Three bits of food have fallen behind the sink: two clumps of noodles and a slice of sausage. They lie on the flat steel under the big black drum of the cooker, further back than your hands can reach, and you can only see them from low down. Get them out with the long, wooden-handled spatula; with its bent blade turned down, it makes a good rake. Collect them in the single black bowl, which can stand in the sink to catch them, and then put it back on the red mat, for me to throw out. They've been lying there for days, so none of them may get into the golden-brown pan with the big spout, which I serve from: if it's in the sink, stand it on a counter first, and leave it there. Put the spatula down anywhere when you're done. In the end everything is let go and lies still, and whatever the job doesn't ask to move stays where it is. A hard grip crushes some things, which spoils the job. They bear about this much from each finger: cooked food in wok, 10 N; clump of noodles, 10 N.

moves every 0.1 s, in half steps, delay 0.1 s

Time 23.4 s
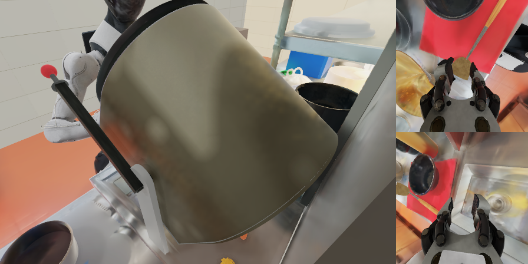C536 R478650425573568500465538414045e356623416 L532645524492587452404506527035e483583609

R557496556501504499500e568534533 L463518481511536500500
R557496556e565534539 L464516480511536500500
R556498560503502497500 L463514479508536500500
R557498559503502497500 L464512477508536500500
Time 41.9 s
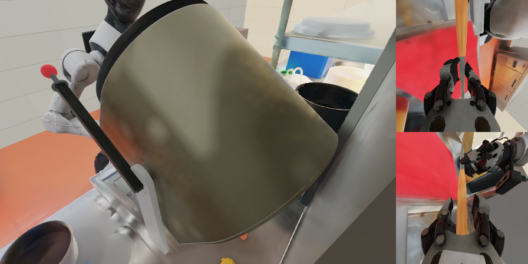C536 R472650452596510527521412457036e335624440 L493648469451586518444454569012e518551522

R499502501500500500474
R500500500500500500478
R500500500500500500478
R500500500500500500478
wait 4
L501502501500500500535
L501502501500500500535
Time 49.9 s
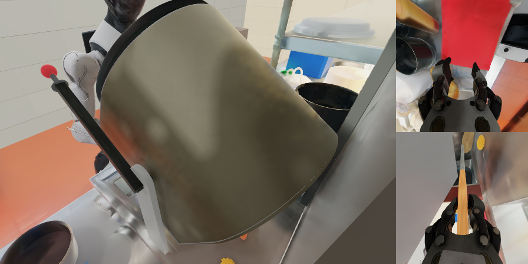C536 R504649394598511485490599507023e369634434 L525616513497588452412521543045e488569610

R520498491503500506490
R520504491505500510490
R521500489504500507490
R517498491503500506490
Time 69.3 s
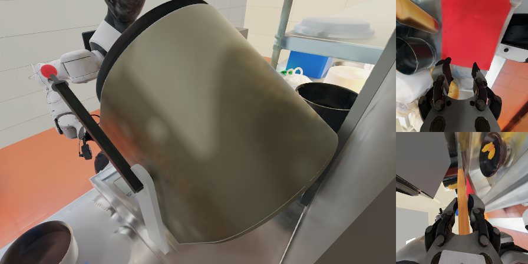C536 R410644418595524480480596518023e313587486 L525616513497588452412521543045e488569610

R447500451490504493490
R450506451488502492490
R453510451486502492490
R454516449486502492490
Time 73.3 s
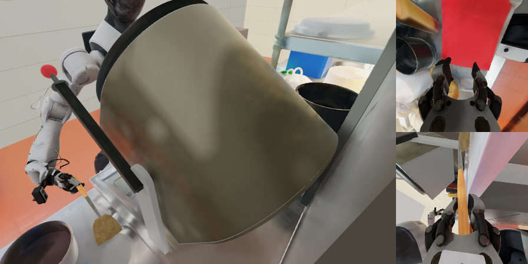C536 R372673381595498468498599488025e325619455 L525616513497588452412521543045e488569610

R499522499500502500537
R499530499503502500517
R484518476501508501500
R469502451497516503500
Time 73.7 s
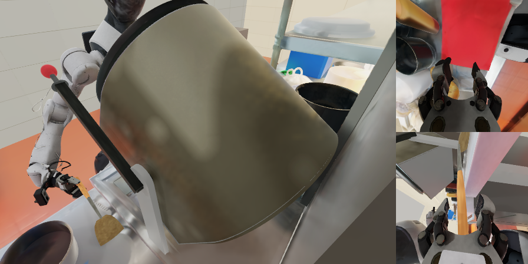C536 R372677380594498467498599487064e327620453 L525616513497588452412521543045e488569610

R461484439496520504500
R464476442497520506500
R480438465496508507500
R495404487495498509500
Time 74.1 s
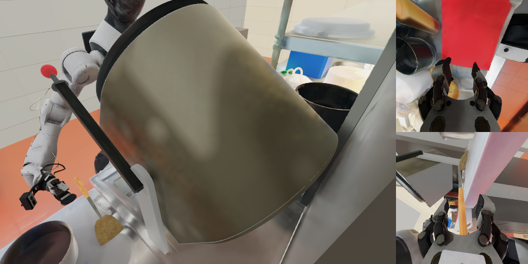C536 R366672368590499456494599485065e325618452 L525616513497588452412521543045e488569610

R510392501492492514500
R521396506491490519500
R540426513489488520500e477466539
R551456515488488522500e494486530
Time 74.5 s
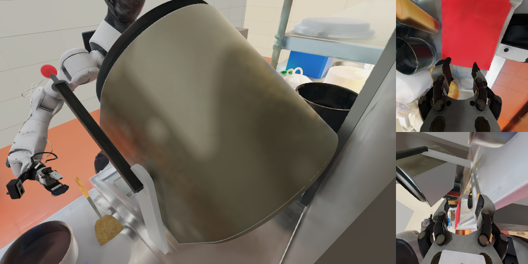C536 R370652367592506460485596479065e316608459 L525616513497588452412521543045e488569610

R560486515489490520500
R563500515489490520500
R564512516489490520500
R566516518489488520500
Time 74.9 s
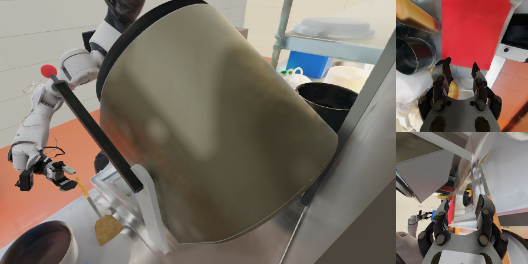C536 R382649370593517467472591469065e315607463 L525616513497588452412521543045e488569610

R567518516489488517500
R567516516489490517500
R568516515491490519500
R568514515489488517500
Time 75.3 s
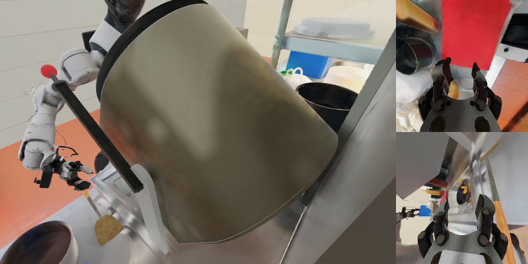C536 R395653373592528472463583459065e317608462 L525616513497588452412521543045e488569610

R568514515489488517500
R568516515488490519500
R568514515488488519500
R568514515491488519500
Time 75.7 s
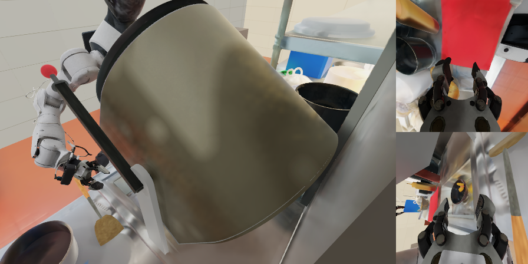C536 R409657375589538476455574450065e318611458 L525616513497588452412521543045e488569610

R568514515491488519500
R570514516489488517500e519520471
R571514515488488519500e522522468
R571514515488488519500
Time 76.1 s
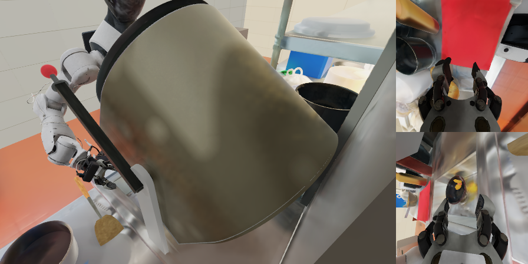C536 R422660378585549480450563441065e321614452 L525616513497588452412521543045e488569610

R571512515489488517500
R570514516489488517500
R568518515489488517500
R567524513489488517500
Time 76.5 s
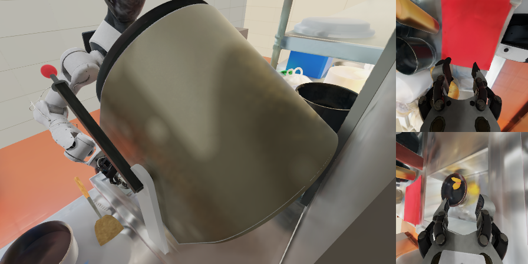C536 R435663381579559482447551432065e326618443 L525616513497588452412521543045e488569610

R558536511491490516500
R550548508493492513500
R537560504496496510500
R527566501497498506500
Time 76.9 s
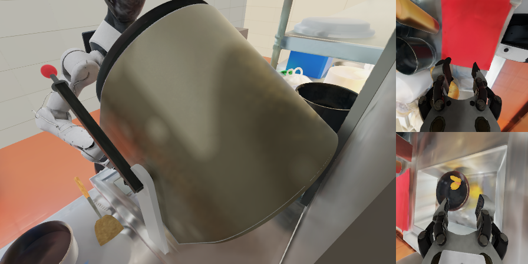C536 R446671383574565483447541426065e333621436 L525616513497588452412521543045e488569610

R517566499
R508560500
R504550498
R503530500
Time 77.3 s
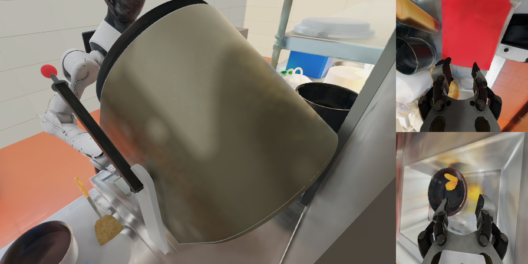C536 R450682382573566483447539425065e338624434 L525616513497588452412521543045e488569610

R503524500
R503526500
R500528500
R500524500
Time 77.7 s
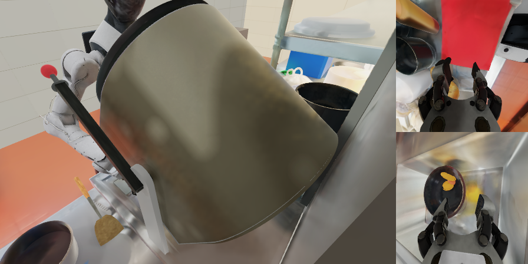C536 R450687382573566483447539425065e340626435 L525616513497588452412521543045e488569610

R500520500
R501520501
R501520501
R500520500
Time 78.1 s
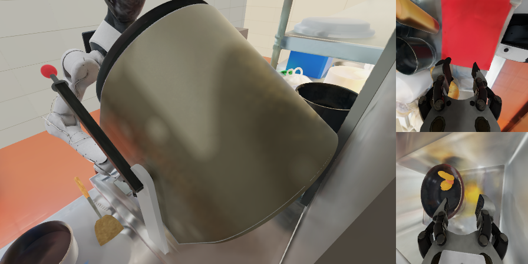C536 R451689382573566483447539425065e341626435 L525616513497588452412521543045e488569610

R499514501
R499508501
R499506501
R499506501
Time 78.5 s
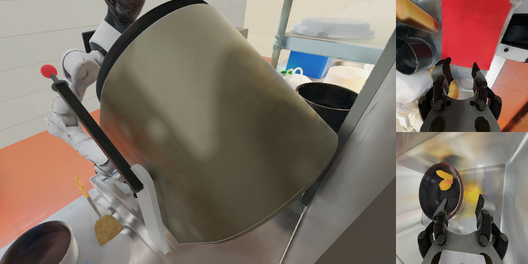C536 R451691382573566483447539425065e342627435 L525616513497588452412521543045e488569610

R499506501
hold
hold
hold
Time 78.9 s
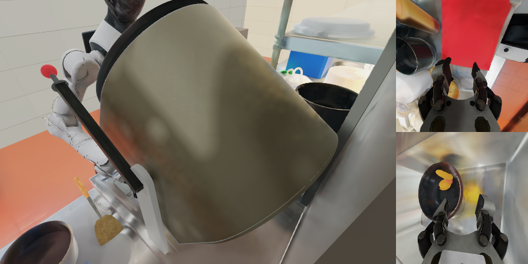C536 R451691382573567483447539425065e342627435 L525616513497588452412521543045e488569610

hold
R513512498500500500480
R524520498500500500480
R527522501500500500487
R517510499
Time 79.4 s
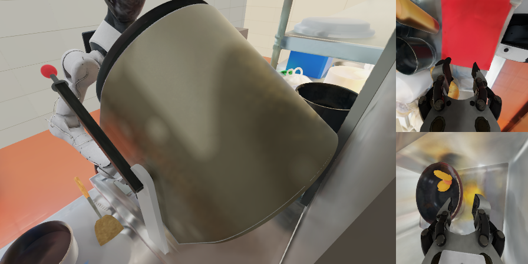C536 R453694382572567483446539425046e345628435 L525616513497588452412521543045e488569610

R514508500
R514510500
R516512501
R514510500
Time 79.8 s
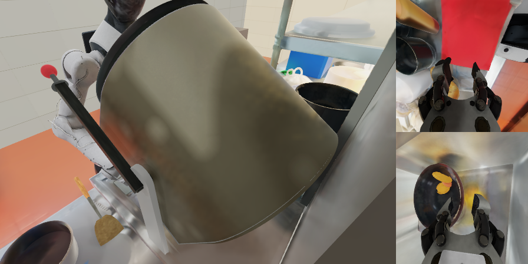C536 R456697382572567483446539425046e348629434 L525616513497588452412521543045e488569610

R513508498
R511508500
R511508500
R507504501
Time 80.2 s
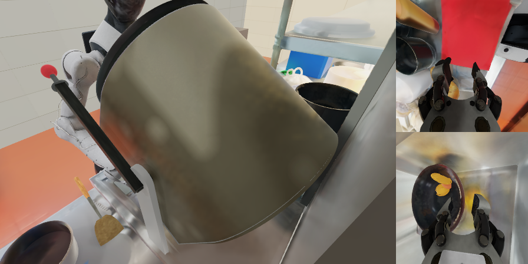C536 R458698381572567483446539425046e350630434 L525616513497588452412521543045e488569610

hold
hold
hold
R500500500500500500460
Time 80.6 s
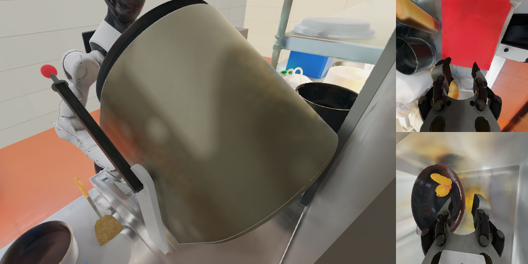C536 R459699381572567483446539425046e351630434 L525616513497588452412521543045e488569610

R500500500500500500460
R500500500500500500467
R500500500500500500487
hold
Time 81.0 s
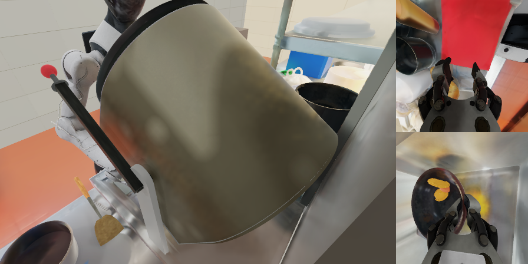C536 R459699381573567483446539425004e351630434 L525616513497588452412521543045e488569610

hold
hold
hold
hold
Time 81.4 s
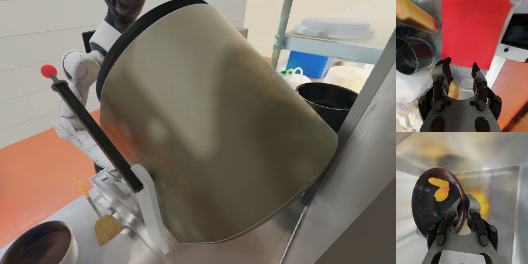C536 R459699381573567483446539425004e350630434 L525616513497588452412521543045e488569610

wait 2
R496454502
R493406504
R496370502
R496370502
R506378517498496496497
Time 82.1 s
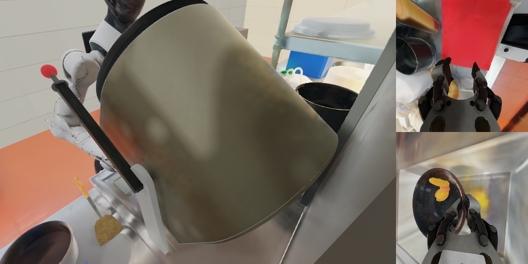C536 R457682383571568483446539426004e345628433 L525616513497588452412521543045e488569610

R516380526498496496497
R530406539497494497497
R538430544497492497497
R546456551498490496497
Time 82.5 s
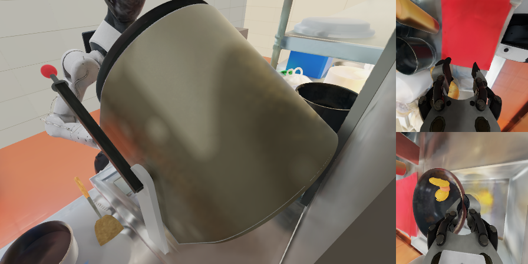C536 R460663389572568485448539424004e344626431 L525616513497588452412521543045e488569610

R550468555498490496497
R551482559500490497497
R554484559500490497497
R554488556500492497497
